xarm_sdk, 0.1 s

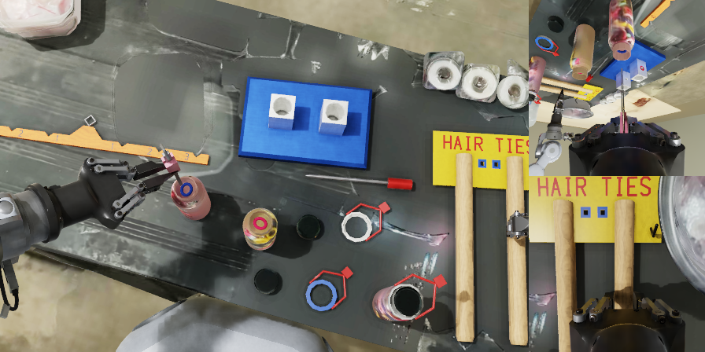R 422 -409 18, 0 0 -100, 20 -98 0, 28. L 326 152 287, 59 -61 -53, 71 70 -1, 11. Camera 165 -23 1134, 21 6 -98, 26 -97 0
right.set_servo_cartesian([421.6, -409.2, 18.5, -180.0, -0.1, 11.5])
right.set_gripper_position(269)
left.set_servo_cartesian([325.7, 151.7, 286.9, -179.0, 58.1, 135.3])
left.set_gripper_position(104)

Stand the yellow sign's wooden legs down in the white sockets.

right.set_servo_cartesian([419.7, -404.9, 24.7, -179.9, 0.0, 11.4])
right.set_gripper_position(0)
left.set_servo_cartesian([325.8, 151.7, 286.9, -179.0, 58.1, 135.3])
left.set_gripper_position(0)
